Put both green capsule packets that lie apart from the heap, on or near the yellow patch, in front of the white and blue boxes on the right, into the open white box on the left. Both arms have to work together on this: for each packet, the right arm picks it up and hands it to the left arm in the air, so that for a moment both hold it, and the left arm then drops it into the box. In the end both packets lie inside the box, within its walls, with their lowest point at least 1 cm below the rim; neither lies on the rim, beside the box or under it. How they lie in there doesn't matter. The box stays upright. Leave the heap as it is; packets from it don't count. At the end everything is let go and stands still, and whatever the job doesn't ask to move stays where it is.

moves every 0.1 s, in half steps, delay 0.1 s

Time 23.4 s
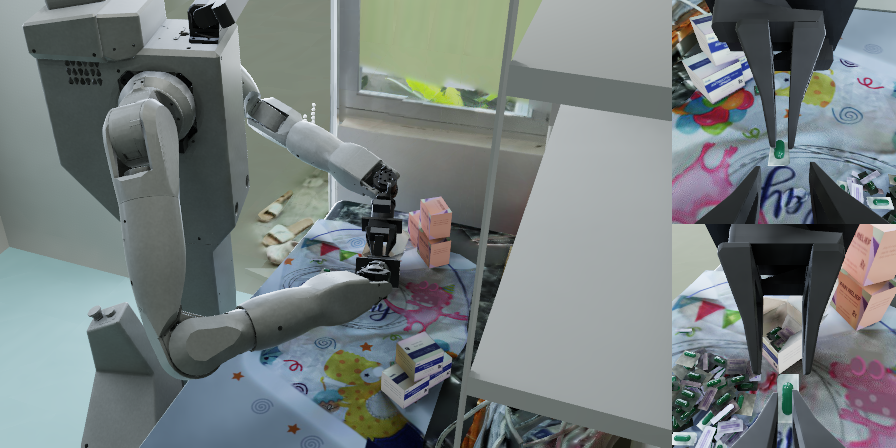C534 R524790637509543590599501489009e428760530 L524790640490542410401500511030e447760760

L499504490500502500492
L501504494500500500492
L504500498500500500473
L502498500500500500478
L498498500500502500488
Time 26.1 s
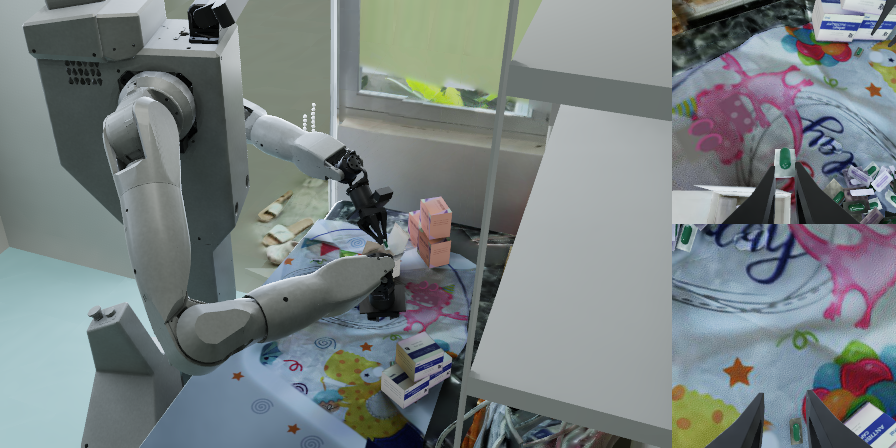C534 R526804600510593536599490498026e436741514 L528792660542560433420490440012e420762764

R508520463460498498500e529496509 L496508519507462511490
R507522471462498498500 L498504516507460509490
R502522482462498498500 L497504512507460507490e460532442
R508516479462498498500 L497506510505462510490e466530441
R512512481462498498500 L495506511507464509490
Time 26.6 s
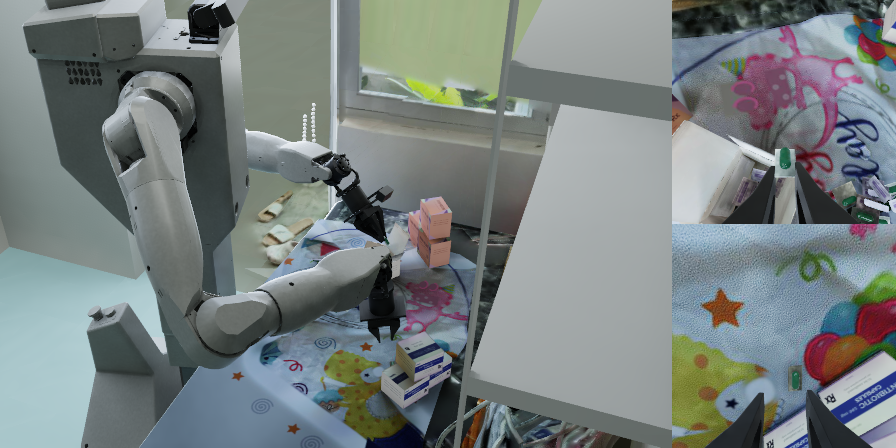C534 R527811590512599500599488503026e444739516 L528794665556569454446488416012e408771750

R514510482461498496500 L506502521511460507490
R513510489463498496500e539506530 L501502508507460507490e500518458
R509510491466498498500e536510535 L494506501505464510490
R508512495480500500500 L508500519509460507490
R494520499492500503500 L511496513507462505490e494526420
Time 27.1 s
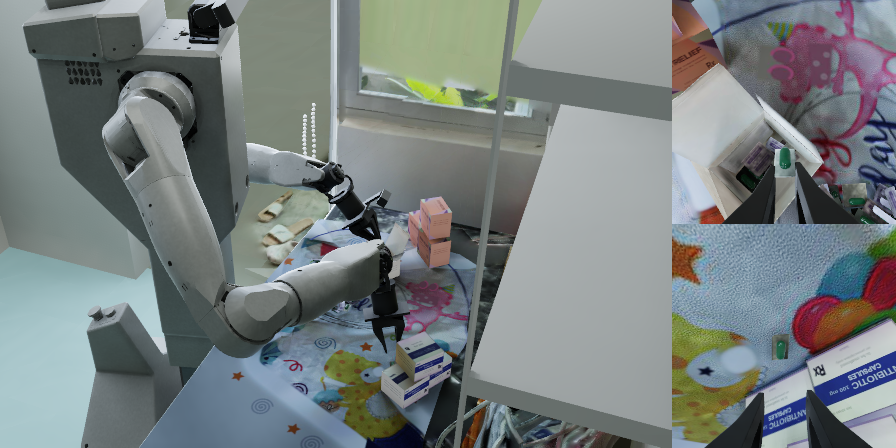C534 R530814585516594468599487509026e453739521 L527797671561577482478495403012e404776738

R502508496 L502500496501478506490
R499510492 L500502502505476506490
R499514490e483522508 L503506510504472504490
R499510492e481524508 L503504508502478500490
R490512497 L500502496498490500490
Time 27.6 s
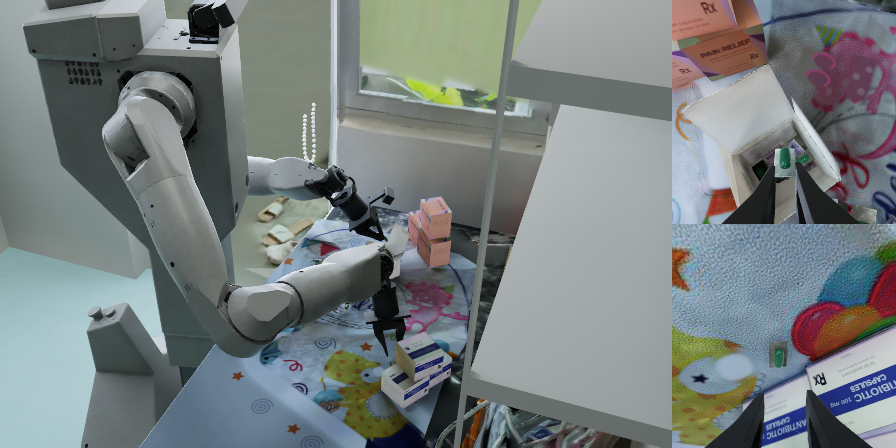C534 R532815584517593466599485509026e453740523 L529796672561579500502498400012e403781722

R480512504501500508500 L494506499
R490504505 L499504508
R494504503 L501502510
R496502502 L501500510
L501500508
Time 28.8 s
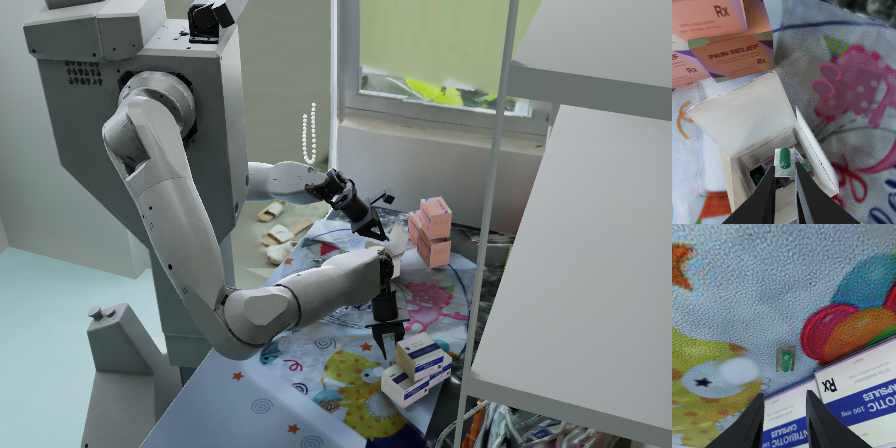C534 R531818583515593466599487509026e452743524 L529798673564576506511499401012e400782715

R497522494e483524510 L487548491e463500454
R504512498e483524512 L497532488
R502512502 L503520494498500498514
R494514501 L502510504500500498512e487500471
R498508500 L498484500500500498511e479498454
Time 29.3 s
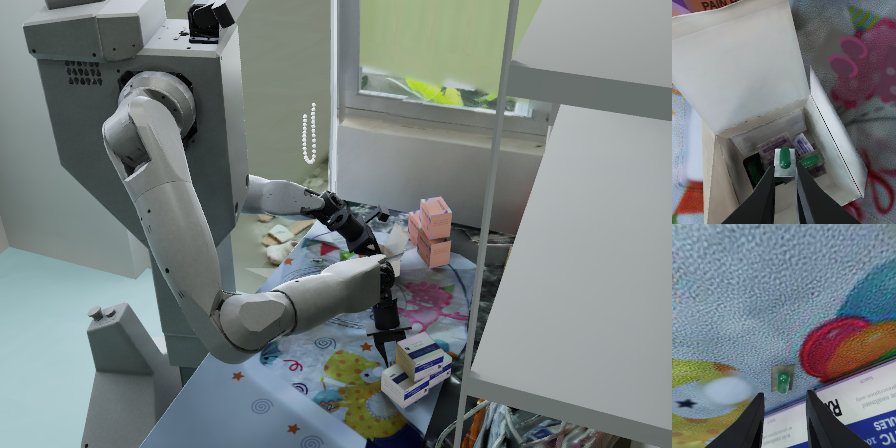C534 R531822582515593466599487510026e449747526 L527809672564576510516500401017e393781709

R502504498e487516509 L494464497
R502504498e485520510 L486458477
R496506502 L491460487
R492508503 L493466495e486496457
L494474497e485496455
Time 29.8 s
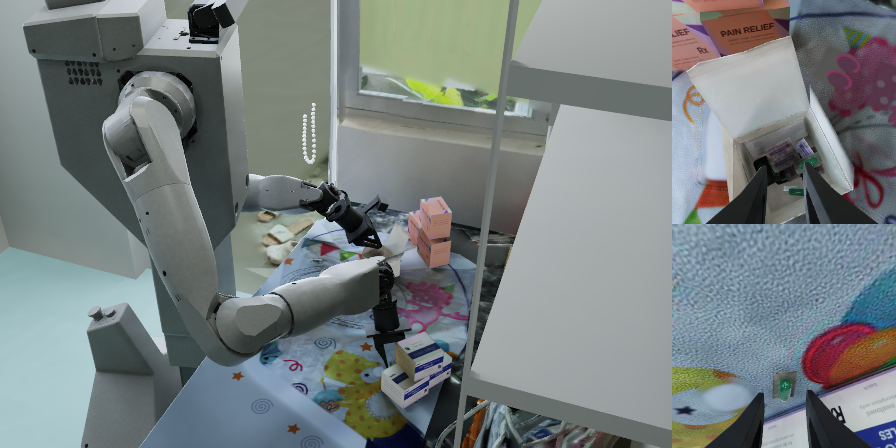C534 R531823582515593466599487510026e447749527 L526801673565575511516501401022e391781703

R502500500 L493480493
Re487516509 L495484490
R502502500e485518512 L497484494
R496508502 L496484496
R494506503 L496482496e497498486
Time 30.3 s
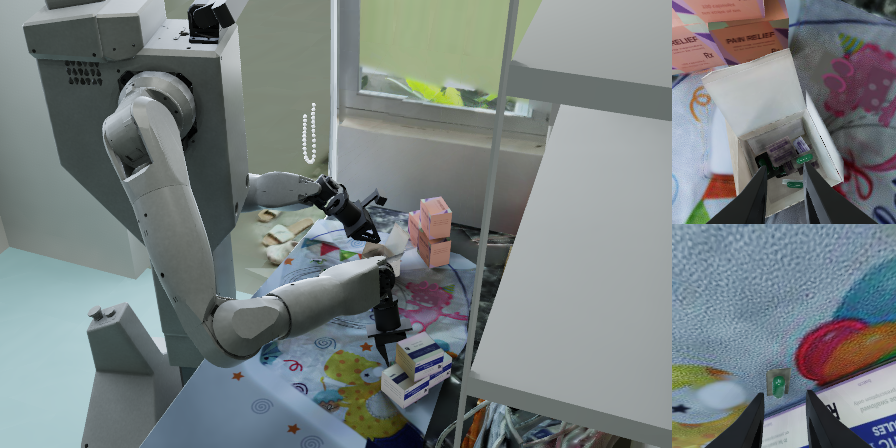C534 R532823582516592465599487510026e446751528 L525797673565575511517500401022e388781697

L498486496e499500490
R498502498500500500475 L499492494
R500502498500500500475e489512507 L500498498
R504500500500498500487e491510507
R500502502500498500489
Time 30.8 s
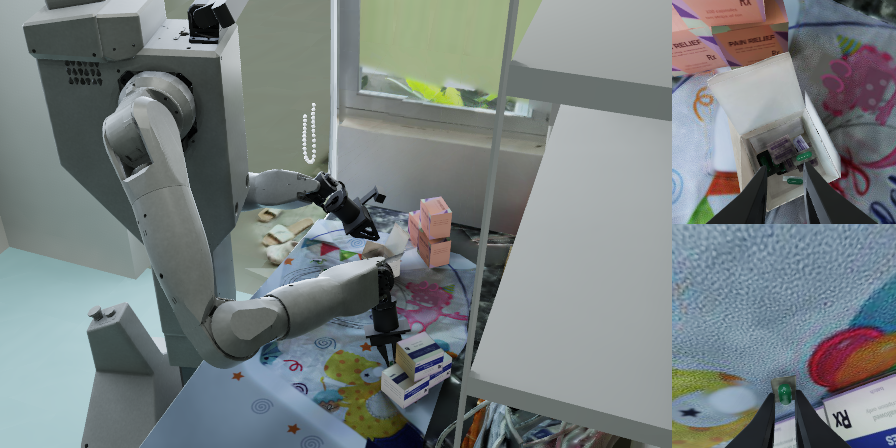C534 R531824582514593466599488509012e445752529 L524795672565575511516500401022e388781696

R502500500500500498489
R504500500500500498489
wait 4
R503484506504500500490 L503492490498510498507
R501466512506500499490 L504486479498520496507
R497448530522504500490 L505480471495532494500
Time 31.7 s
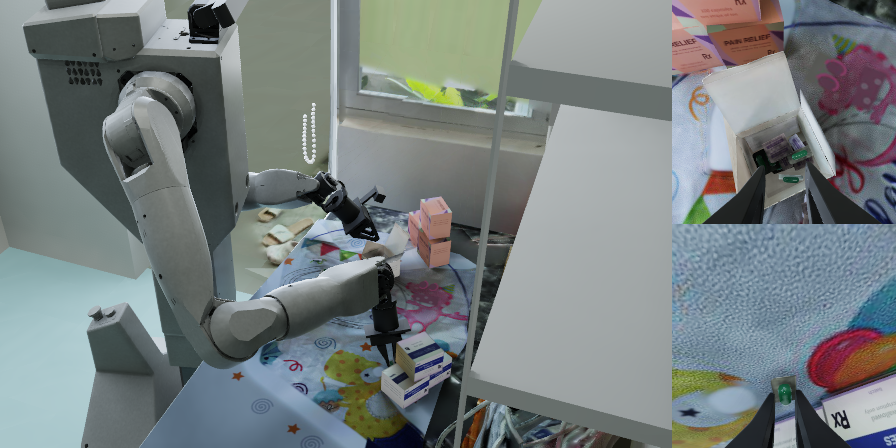C534 R531822584515593468599488510012e444752529 L523795669565576505511497401028e390781701

R496438543534506498490 L512476477497536492500
R502458520522504498490 L511482487499526492500
R491474527522502502490e474518505 L509482487499526492500
R485472548533504505490e467528513 L506484477495534492500
R488476541524504502490 L502488478496524496500
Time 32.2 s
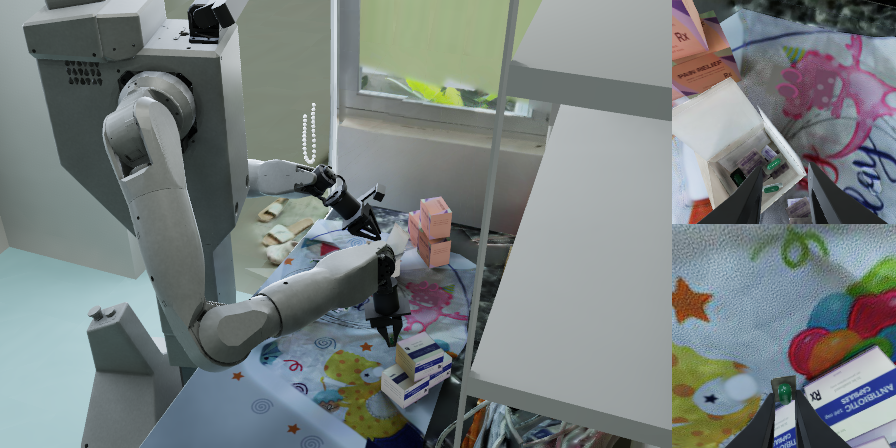C534 R531812591514598488599486503012e441753528 L525791664568572487487494401028e396780720

R487478548524502502490 L507490491499524494500e555478605
R490468557532504501490 L511484487497530492500e574466629
R494472541524504500490 L506488477495530494500e573466623
R488480543524502502490 L509488489499534490500e583450638
R488474558534504502490 L511484487497540488500e591440637
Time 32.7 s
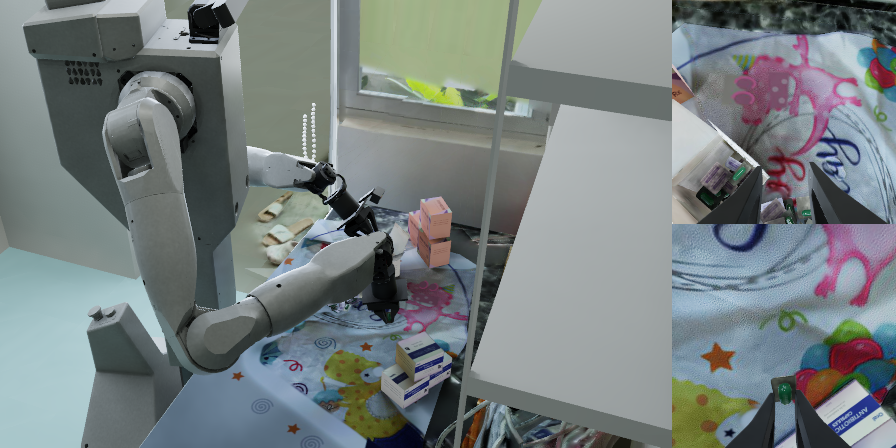C534 R529806603514598511599486497012e435759532 L525788658566569470468490406028e405776738

R492466563540504500490e458544545 L508486479495548488500e594430635
R490470563540504500490e455548551 L506488477493550491500e598422629
R483482564542504502490 L510488483495552488500e599418618
R480484560543504504490 L510488485495552488500e595418605
R487484548540504502490 L513490487495552486500e587422587
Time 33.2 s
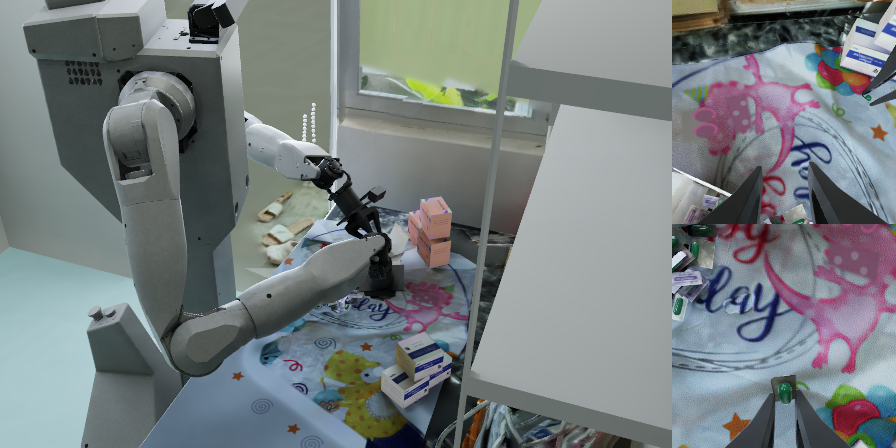C534 R527799619515587546599489488012e425768542 L524785650555561443436486424028e423764762

R492482541540506502490 L515492492497548486500e577432566
R492484539540506502490 L518494500497542486500
R492488535540506502490 L518494498497538488500
R489490533540504502490 L511498493495538490500
R493490529540504502490 L509498489495538490500
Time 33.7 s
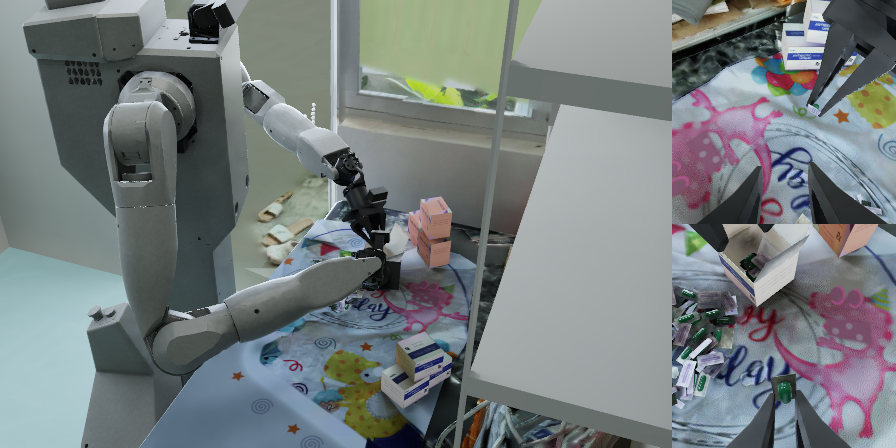C534 R526795628518569571598494481012e416775551 L525784647535553423412490453028e437752773

R495490525538506502490 L511498493495536490500
R497490524538506500490 L511498493493536491500
R494492523526504499490 L512498495493536491500
R496496517512502501490 L512500497495534490500
R499494508 L512498497497520492500
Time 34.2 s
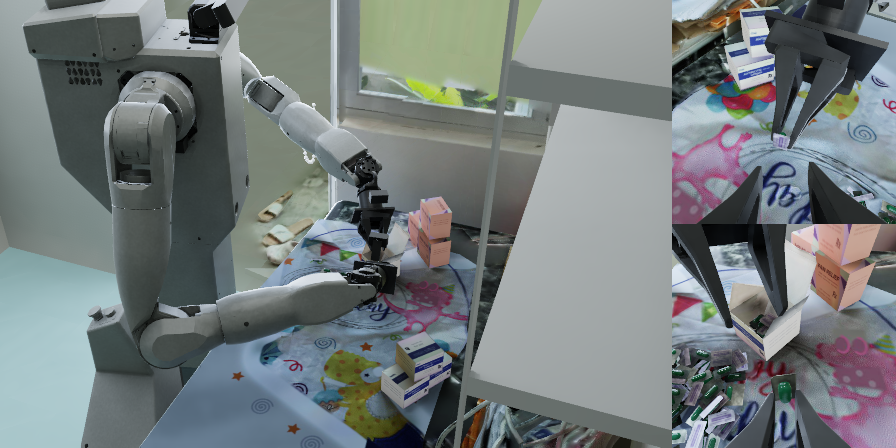C534 R525793634521546587597501476012e409779562 L524784643509546412401494486028e447749773

R501490506 L512498497497522492500
R501488508 L503500492493532493500
R503490506 L501504492496524496500e520510478
R501490508 L513500493498508496500e512510483
R501490508 L507496491498508496500
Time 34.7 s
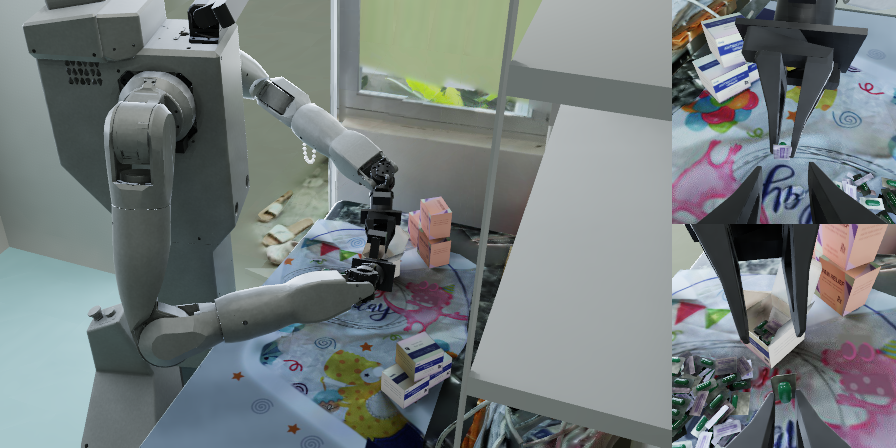C534 R524792636521545587597502476012e408780563 L525784642494543410400499506028e454748770

R500492504 L495504494500508500500
R502494502 L502504498
R504494498
R504494498
R502496498
R502496498
R502496498
R502496498
hold
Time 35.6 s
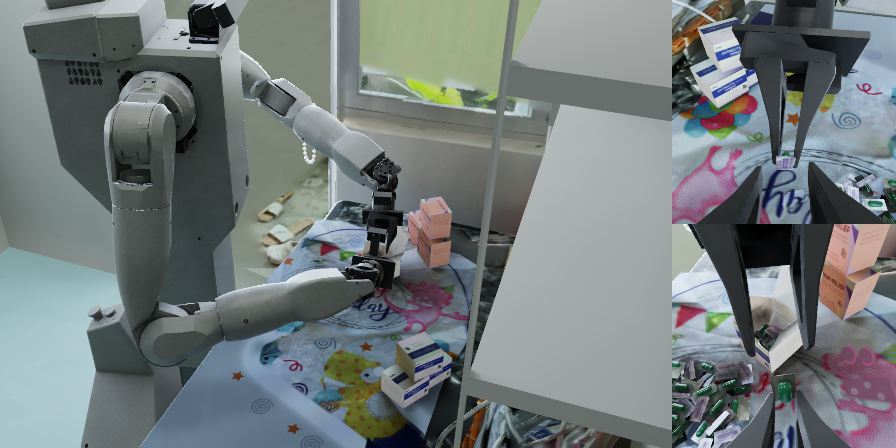C534 R525791637521545587597501476012e408780564 L525784642491542410400500510028e455749768

hold
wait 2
L499500494500502498500
L499500488500506496500
L498502484
L498504484
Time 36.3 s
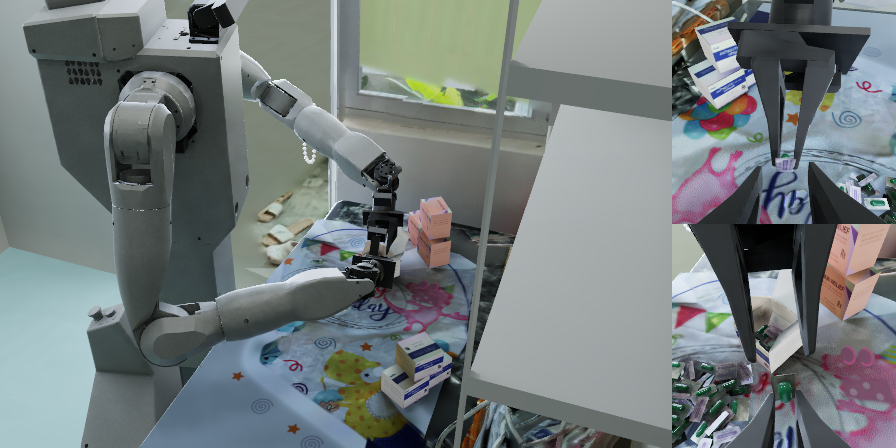C534 R525791637521545587597501476012e409780564 L525785640490543410401501512028e455749768

L499504486
L497506490500500500493
L499504490500500500493
L501502494500498500473
L502500498500498500478
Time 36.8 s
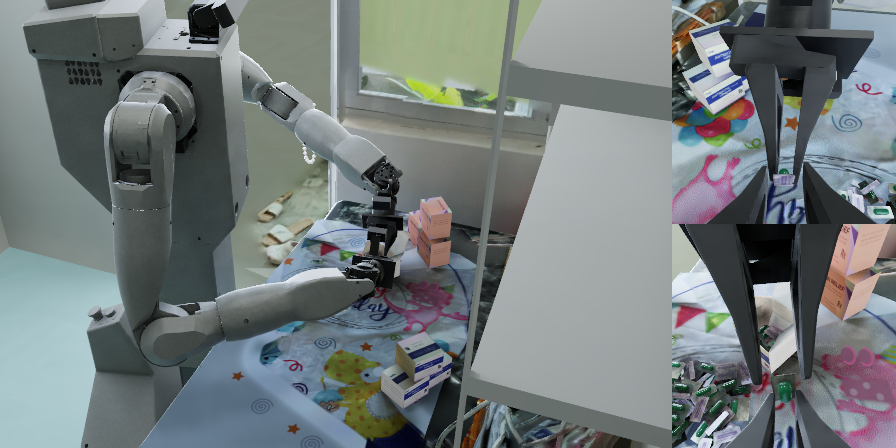C534 R525791637521545587597501476012e409780564 L524786638489543410401501513012e456751766

L500500500498500500488
L502500500500500500488
L500500500500500500488
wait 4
R498500498502500500515
R498498498502500500515
R496492482500500500513 L501498512500494502490
R495484470 L504496524502488502490
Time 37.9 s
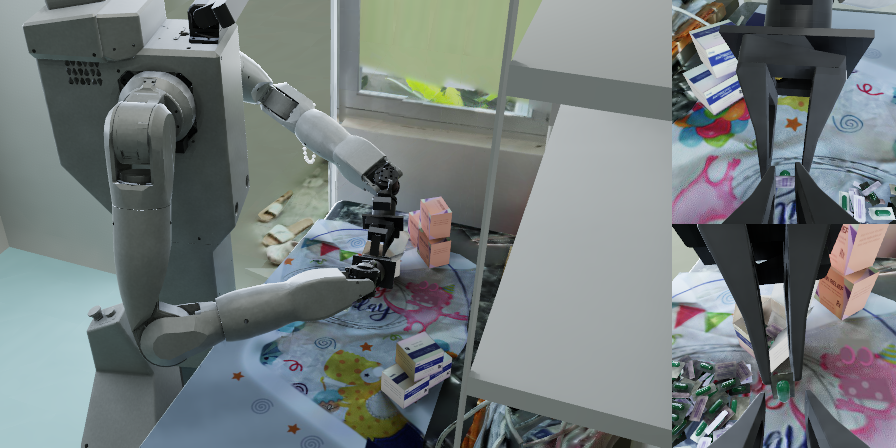C534 R525791637521545587597501476025e408780563 L525786638490542410401501512012e455750766

R491478457 L502500538504476504490
R489482449 L501508552507466507490
R485484455 L496516555507462509490
R488486461 L491520549507462509490
R489488469 L490520541507462509490
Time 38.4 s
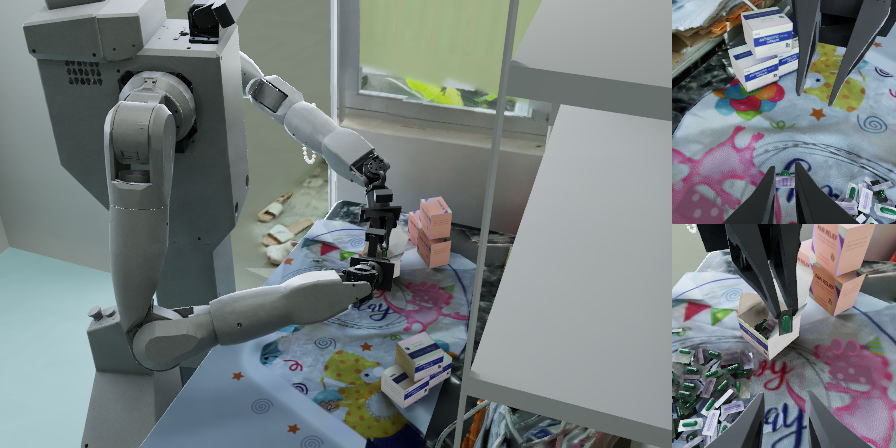C534 R523785628521544587597500476025e407778558 L528785646512545412401498486012e447748773

R491490471 L492520539507462509490
R491490475 L492518535505464510490
R494492477 L491518533505464510490
R497496486 L491518529507462509490e443518498
R497500494 L491518525507462509490e443526490
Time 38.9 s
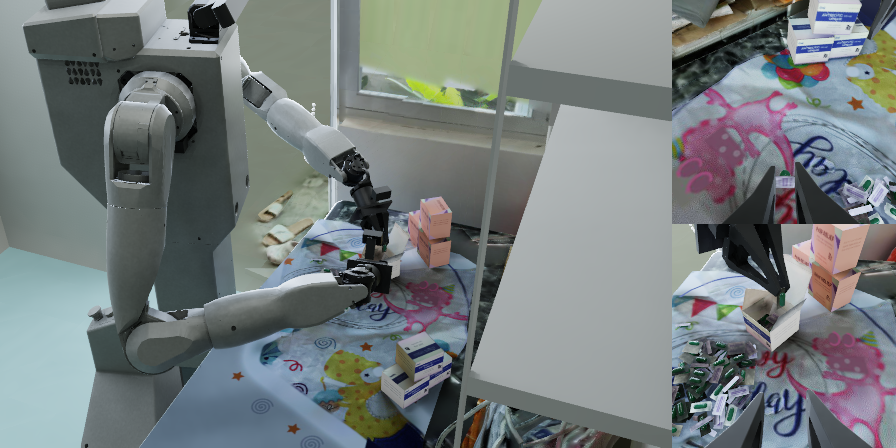C534 R522782622521544587597500476025e405777555 L529789656538551423412494452012e435748777

L490518521503462510490
L483518512501464510490
L485516514503462510490
L491512515505462510490
L493510509503462510490
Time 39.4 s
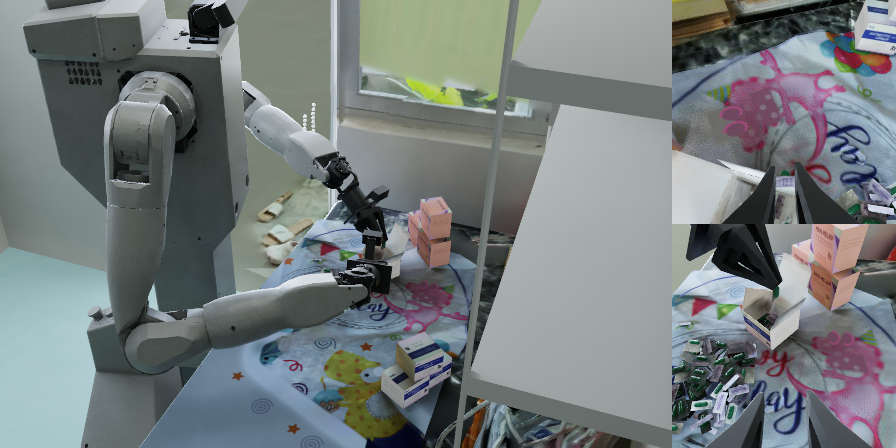C534 R521782622521544587597500476025e405777554 L529793664559559445435493424012e423754773

L493510507503462508490
L493510507503462508490
L490510505501464510490
L494508505501462508490
L496508504503462508490
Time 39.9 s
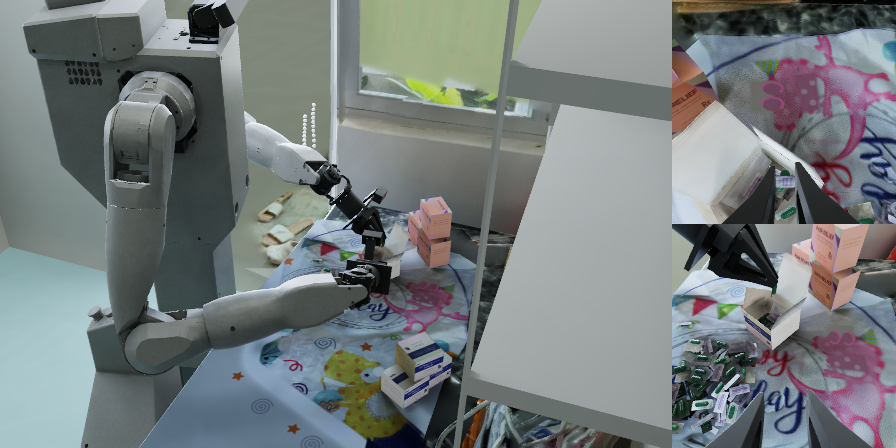C534 R521782621521544587597500476025e404777554 L529795669570565471465495406012e413766760

L494508501503462508490
L496506500501462508490
L498506502501460508490
L498506500503460508490
L498510500503466508490e446540345
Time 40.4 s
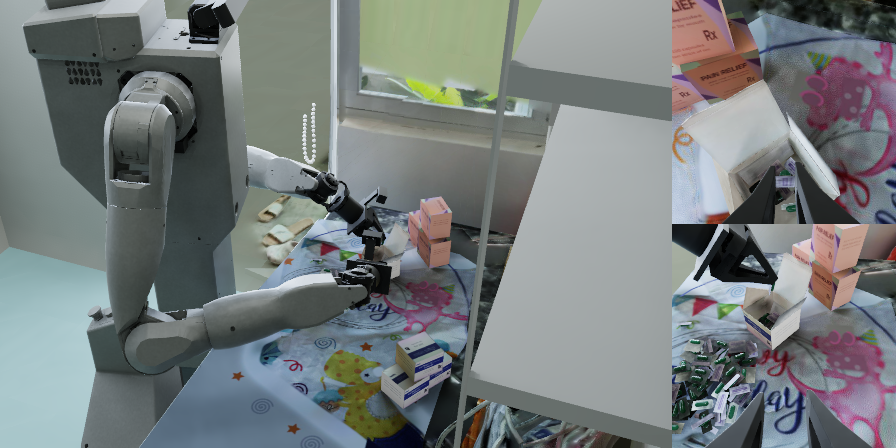C534 R521782621521544587597500476025e404777554 L529796672572569498499498400012e405776738

L498508502503468506490e436532324
L497510506501476506490e441520353
L495514507499484506490e450512383
L492512501498490504490e466504421
L492510497e482500464
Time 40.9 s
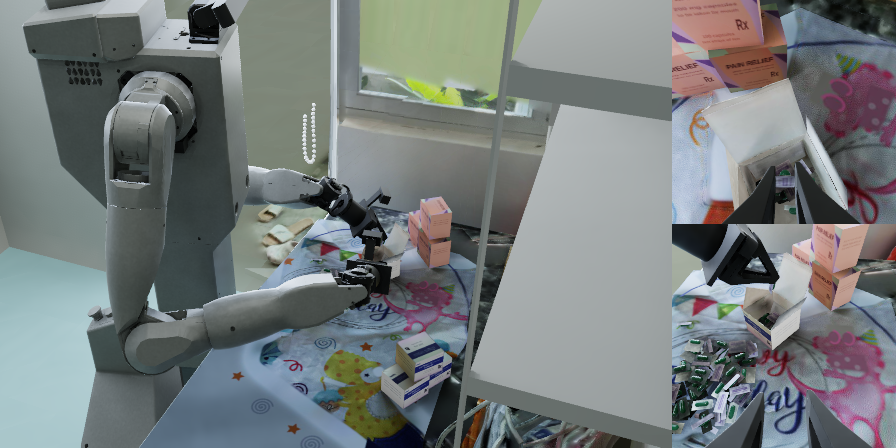C534 R521782621521544587597500476025e404777554 L530797674569571511516500401012e397782714

L495506492
hold
hold
hold
hold
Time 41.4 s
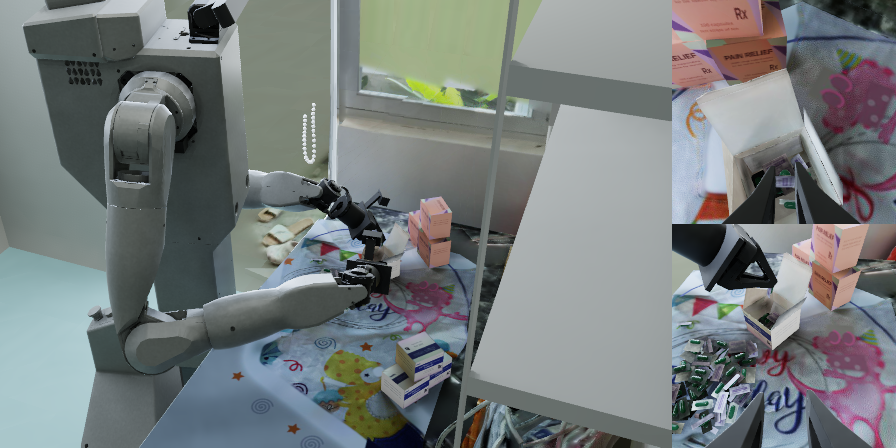C534 R521782621521544587597500476025e404777554 L529798673569572512517500401012e395782709

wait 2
L500520498
L498542496500502500490
L498552498e480498484
L496550500e475498470
L494530499500498502514
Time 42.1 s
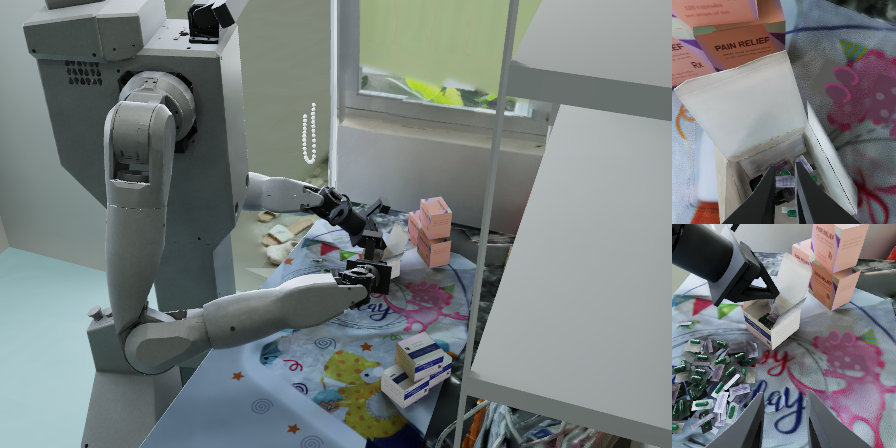C534 R521782621521544587597500476025e404777554 L529805674569571511515501401012e394781711

L495512488496500502512
L497498494498500500511
L500496496
L500496496
hold
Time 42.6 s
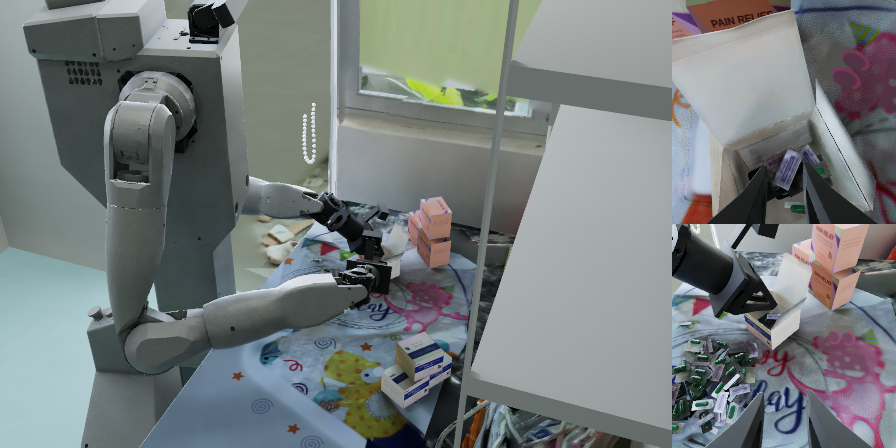C534 R521782621521544587597500476025e404777554 L528809673568573511516501401022e391781708

L496482498
L492466499
L483434496
L477414492e474496438
L485440493e476496444
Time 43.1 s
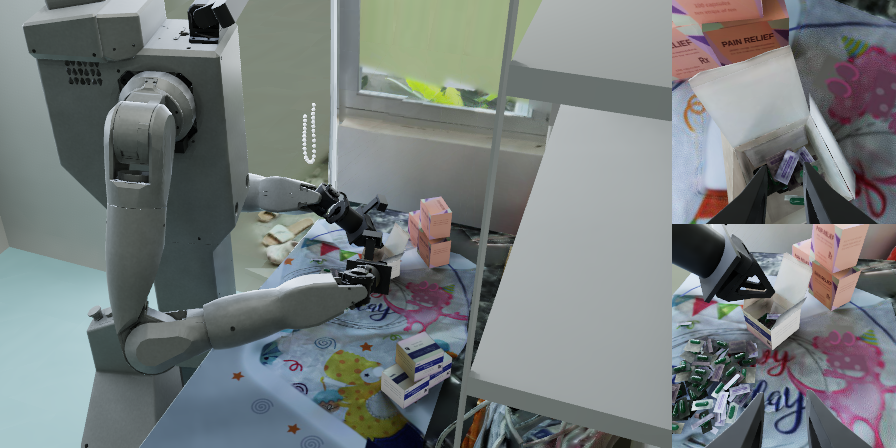C534 R521782621521544587597500476025e404777554 L527799673568572511515501401022e391781706

L491478495
L495506494
L496508502
L498504502
hold
